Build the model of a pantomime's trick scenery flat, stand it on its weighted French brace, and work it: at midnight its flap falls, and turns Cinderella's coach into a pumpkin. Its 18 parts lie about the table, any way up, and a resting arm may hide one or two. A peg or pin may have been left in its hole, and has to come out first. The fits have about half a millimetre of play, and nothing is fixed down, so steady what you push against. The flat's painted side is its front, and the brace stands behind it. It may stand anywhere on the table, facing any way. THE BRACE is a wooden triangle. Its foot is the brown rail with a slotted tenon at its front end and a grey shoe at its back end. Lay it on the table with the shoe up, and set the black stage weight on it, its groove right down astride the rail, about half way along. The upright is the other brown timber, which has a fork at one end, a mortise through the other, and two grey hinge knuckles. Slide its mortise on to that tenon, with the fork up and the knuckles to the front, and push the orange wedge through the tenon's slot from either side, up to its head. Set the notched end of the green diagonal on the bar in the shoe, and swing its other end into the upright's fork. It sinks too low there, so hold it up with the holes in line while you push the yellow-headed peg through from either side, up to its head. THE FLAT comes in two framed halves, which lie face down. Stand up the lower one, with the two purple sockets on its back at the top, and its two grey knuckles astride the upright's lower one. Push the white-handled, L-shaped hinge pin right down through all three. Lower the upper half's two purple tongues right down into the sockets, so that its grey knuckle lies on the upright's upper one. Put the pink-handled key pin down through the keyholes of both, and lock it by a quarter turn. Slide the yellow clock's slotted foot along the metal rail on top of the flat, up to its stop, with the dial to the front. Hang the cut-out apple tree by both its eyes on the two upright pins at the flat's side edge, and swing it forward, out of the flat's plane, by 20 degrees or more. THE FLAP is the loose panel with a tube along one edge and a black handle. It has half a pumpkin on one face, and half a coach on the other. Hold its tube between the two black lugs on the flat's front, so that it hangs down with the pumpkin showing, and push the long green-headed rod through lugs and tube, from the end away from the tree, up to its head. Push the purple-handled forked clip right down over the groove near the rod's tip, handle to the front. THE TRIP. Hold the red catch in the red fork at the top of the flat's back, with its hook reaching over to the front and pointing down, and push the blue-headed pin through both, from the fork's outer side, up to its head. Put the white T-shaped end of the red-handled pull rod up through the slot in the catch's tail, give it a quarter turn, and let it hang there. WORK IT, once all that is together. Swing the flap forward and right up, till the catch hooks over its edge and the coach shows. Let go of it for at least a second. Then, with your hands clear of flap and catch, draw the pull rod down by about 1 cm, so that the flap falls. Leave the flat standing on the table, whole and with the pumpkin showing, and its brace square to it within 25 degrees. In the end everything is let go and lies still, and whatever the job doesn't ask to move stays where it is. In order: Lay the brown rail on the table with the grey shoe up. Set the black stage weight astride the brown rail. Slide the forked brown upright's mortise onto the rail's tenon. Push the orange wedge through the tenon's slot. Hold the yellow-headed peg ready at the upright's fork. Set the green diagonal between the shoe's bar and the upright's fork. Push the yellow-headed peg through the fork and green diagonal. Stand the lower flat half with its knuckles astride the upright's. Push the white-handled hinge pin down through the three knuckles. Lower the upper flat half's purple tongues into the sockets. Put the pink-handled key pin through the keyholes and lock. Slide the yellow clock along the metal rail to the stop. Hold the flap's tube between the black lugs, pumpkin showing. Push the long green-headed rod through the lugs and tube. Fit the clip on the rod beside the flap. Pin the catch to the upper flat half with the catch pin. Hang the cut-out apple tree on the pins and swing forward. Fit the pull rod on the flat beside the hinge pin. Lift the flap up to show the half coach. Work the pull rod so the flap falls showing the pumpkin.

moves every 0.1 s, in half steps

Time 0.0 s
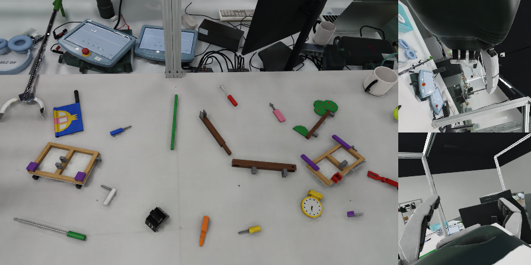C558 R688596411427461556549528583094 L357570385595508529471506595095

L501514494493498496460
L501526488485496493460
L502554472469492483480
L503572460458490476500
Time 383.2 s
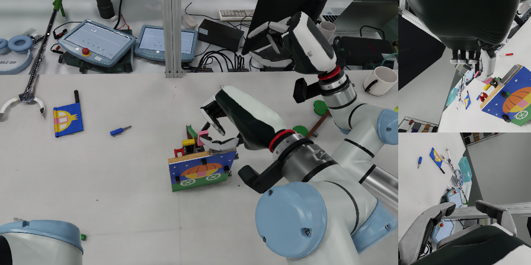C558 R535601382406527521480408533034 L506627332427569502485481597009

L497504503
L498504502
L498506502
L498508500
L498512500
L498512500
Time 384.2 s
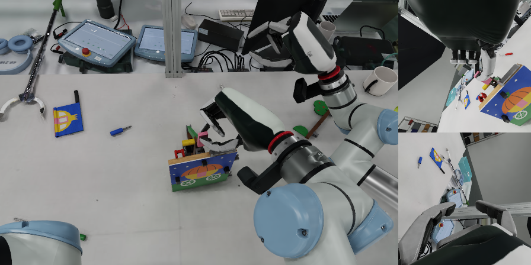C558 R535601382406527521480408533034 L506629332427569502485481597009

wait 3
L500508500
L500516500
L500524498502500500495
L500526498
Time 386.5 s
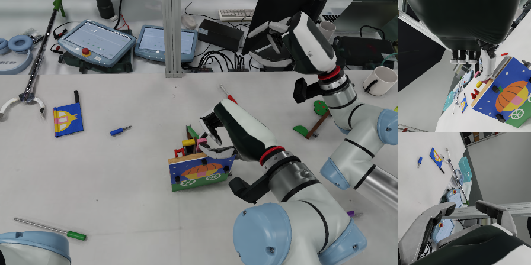C558 R535601382406527521480408533034 L506637333428568509493479597009

L501506496500516500495
L501506496500514500495
L501506496498514500495
L499506496498514500495
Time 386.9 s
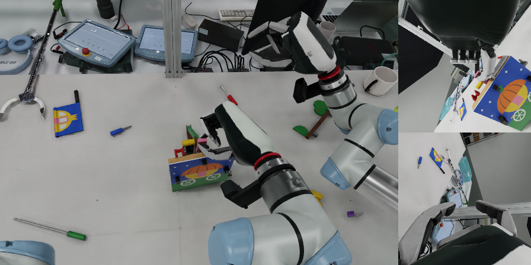C558 R535601382406527521480408533034 L506637333429568516502479598009

L499506496498512500495
L499506496500512500495
L500506498498510500495
L501506496498510500495
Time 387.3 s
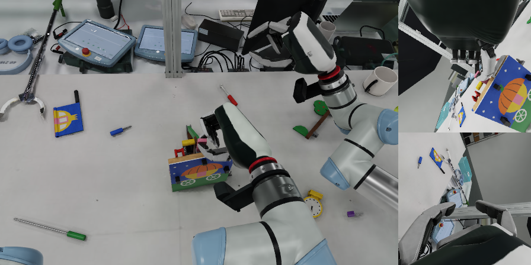C558 R535601382406527521480408533034 L506637333431569522509479597009

L501506496498510500495
L499506496500510500495
L498506498500510502495
L498506498498510502495
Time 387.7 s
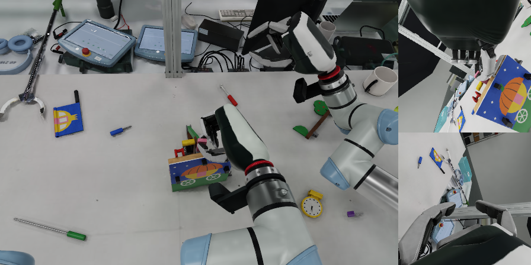C558 R535601382406527521480408533034 L506637333432568526515478596009

L501506496498510502495
L501506496498508500495
L501506496498506500495
L501506496498506500495
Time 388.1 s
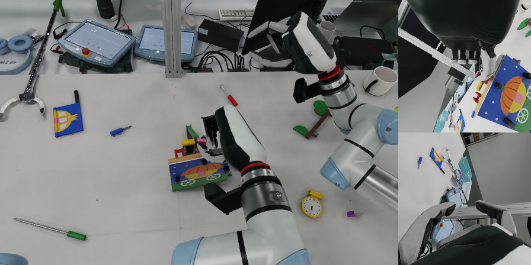C558 R535601382406527521480408533034 L506637333433569529520479596009

L501506496
L501506496
L500506498
L500506498
L500506498
L500506498
L500506498
L500506498
L500506498
L500506498
L500506498
L500506498
L500506498
L500506498498502500495
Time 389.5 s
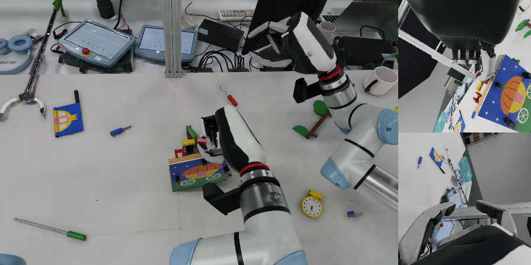C558 R535601382406527521480408533035 L506637333434568530521479595009

L500506498498506500495
L501506496498508500495
L501506496500510500495
L501506496500510502495
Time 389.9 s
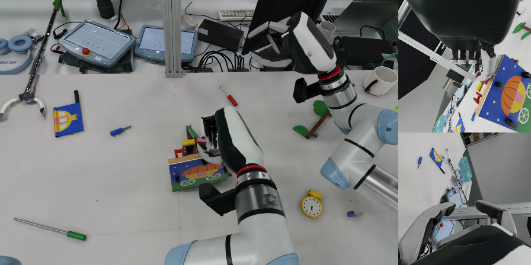C558 R535601382406527521480408533035 L506637333435569533525478594009

L500506498500512502495
L500506498498512502495
L500506498498512500495
L501506496498514500495
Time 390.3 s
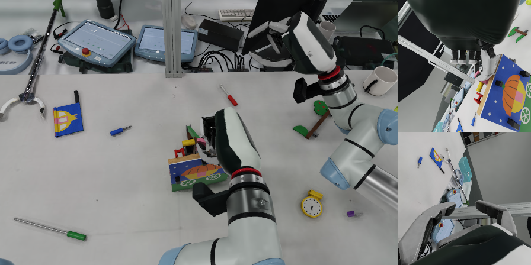C558 R535601382406527521480408533035 L505637333438569538532479592009

L500506498498516500495
L503506497498518502495
L502506498500518502495
L502506498500520502495
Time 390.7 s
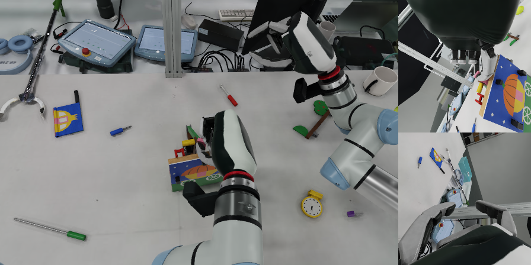C558 R535601382406527521480408533035 L506637333442568544542479588009

L500506498500522500495
L501506496498526500495
L500506498498528500495
L500506498498530502495
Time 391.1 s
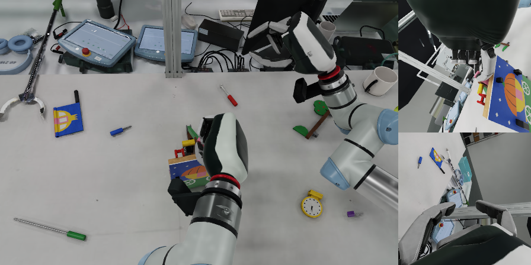C558 R535601382406527521480408533035 L506637333450569552555479581009

L500506500500530502495
L500506498500530502495
L500506498500530502495
L500506498500530502495
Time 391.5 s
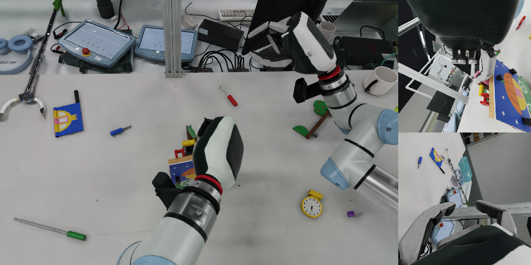C558 R535601382406527521480408533035 L506637333461569561569479569009

L500506500500530502495
L500506500500528502495
L500506500500528502495
L500506498500528502495
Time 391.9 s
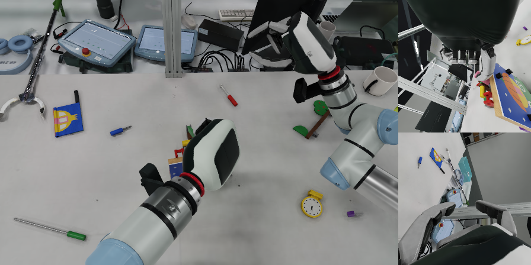C558 R535601382406527521480408533035 L506637333472568567581479555009

L500506498498528502495
L500506498498526502495
L500506500500526502495
L498506500500526500495
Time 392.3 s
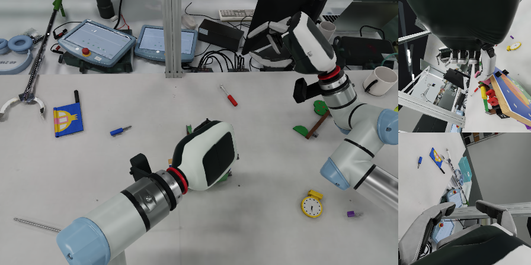C558 R535601382406527521480408533035 L506637333484568571589479541009

L498506498500526500495
L498506498500524502495
L500506500500524502495
L500506502500524502495
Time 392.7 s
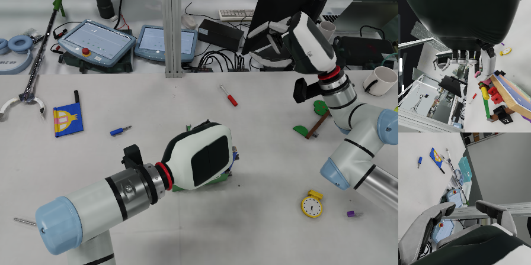C558 R535601382406527521480408533035 L506637333495568573594478526009

L498506502498524502495
L498506500500524502495
L498506500500524502495
L498506502500518502495
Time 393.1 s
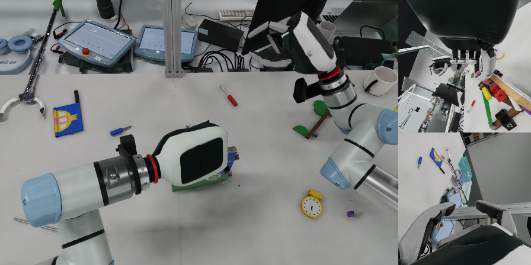C558 R535601382406527521480408533035 L506637333506568573597479512009

L498506502500514502495
L498506502500506502495
L498506502
L498506502498500502514
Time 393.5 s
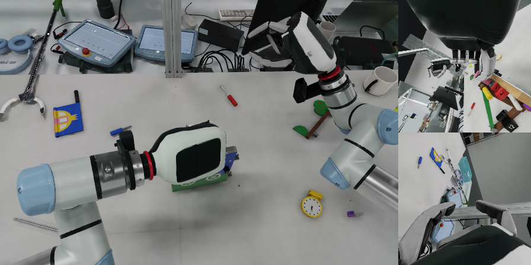C558 R535601382406527521480408533035 L506637333509568573597479508009

L498506500498500502507
L498506500
hold
hold
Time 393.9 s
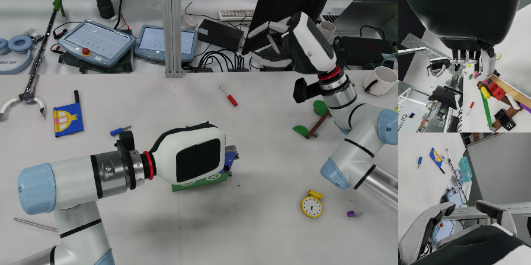C558 R535601382406527521480408533035 L506638333509569572598480508010

hold
L498494498500500498515
L497492493500500498515
L497494495500500500509
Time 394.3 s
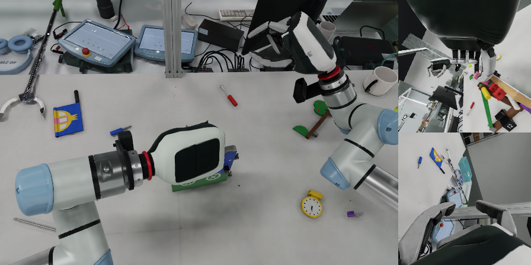C558 R535601382406527521480408533035 L506637332509569572597479508018

L499498496500500500505
hold
hold
hold
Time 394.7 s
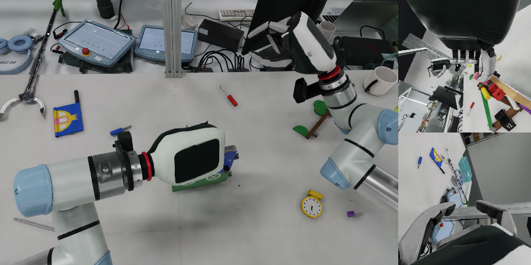C558 R535601382406527521480408533035 L505637332509569572597479508018

hold
R505502497506500493540 L500490490
R508504494511500486540 L498482481502502500500
R518512484526500469523 L496472470
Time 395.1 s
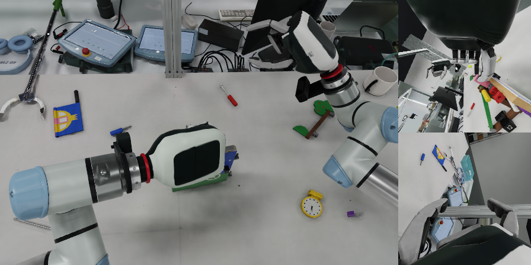C558 R536602381408532522475407528069 L505635330510568572598479507018

R526520477534500457509 L496468464
R532532468544500442505 L495464466
R530542466547498437500 L495468476
R526556459552494434500 L495470487500500498500
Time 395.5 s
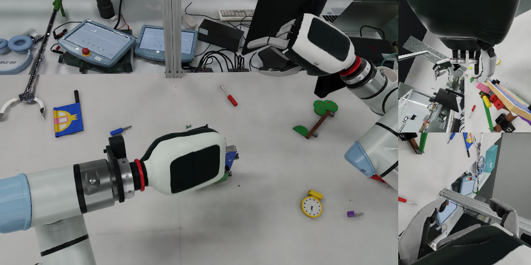C558 R540607377421552532447415507072 L505629325510568573598479507018

R524564456554490434500 L496472491
R519578451553484436500 L499468494501500494500
R517588451552480436500 L503462495503500495500
R516602446549472439500 L507454497504500491500
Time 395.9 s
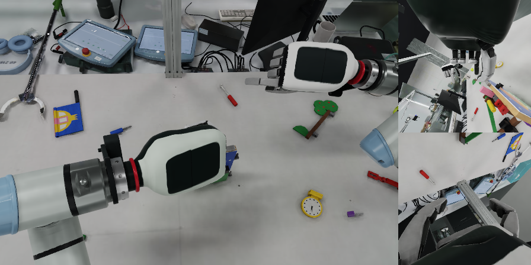C558 R544623367445568548417452473072 L505622323512567573597476506018

R513604441548466441500 L511450496504500491500
R516610440543460446500 L522442493505500487500
R517610436541456448500 L528432492506500485500
R521612433533450452500 L533430489506500483500
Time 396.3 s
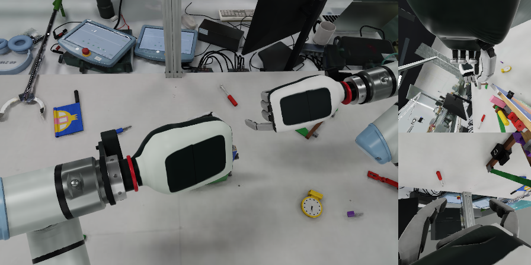C558 R548643356456571555418493443072 L508612322517563575595468505018

R526608430533446454500 L533432491506500483500
R534604430528440457500 L527446492506500485500
R539600427526436459500 L518458494505500489500
R546590424521430462500 L509476496501500494500
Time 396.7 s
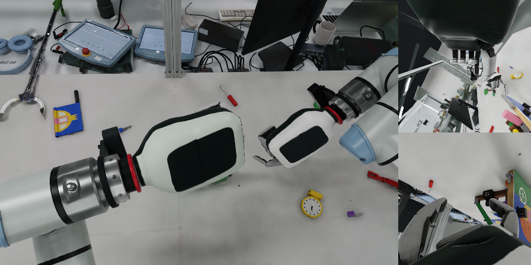C558 R555662343456574551448525419072 L512603320522559577591460504018

R553586422517428463500 L507486497
R561572422511424468500 L504494501
R564564424505420468500
R572552428500420471500
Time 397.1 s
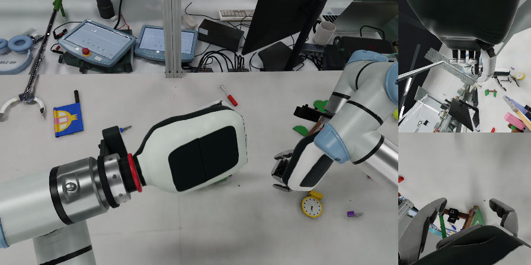C558 R565674331452579537491537408072 L513602320523559577591459504018

R573546432496420472500
R571532440491426475500
R565526449489430477500
R561516458486436480500
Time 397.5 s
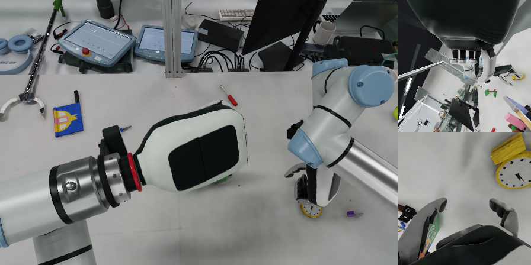C558 R579681319455589507546529416072 L513602320523559577591459504018

R560512462484436482500
R556504470480438481500
R555500476478440481500
R545496484479448483500
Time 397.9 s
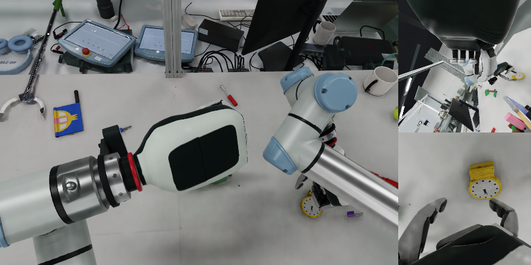C558 R589682314467593483575515435072 L513602320523559577591459504019

R538494488481456485500
R524494493484468488500
R517494496488476491500
R509496498493484494500
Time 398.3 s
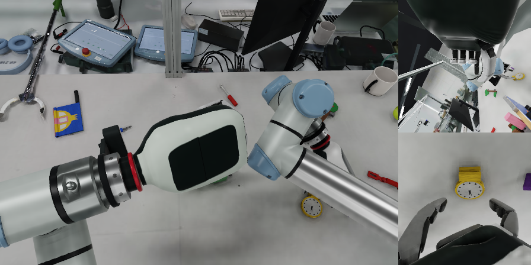C558 R595681313481592466589502454072 L513602320523559577591459504019

R507498497495488497500
R502500498497494497500
hold
hold
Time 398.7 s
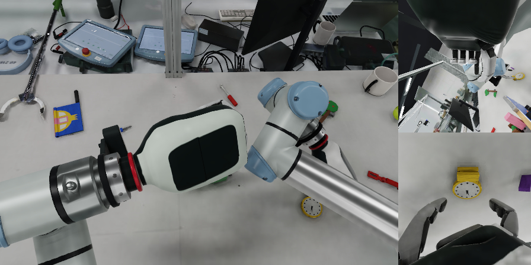C558 R595680312484592464590499457072 L513602320523559577591459504019

hold
hold
R497512495
R494522490
R493534486
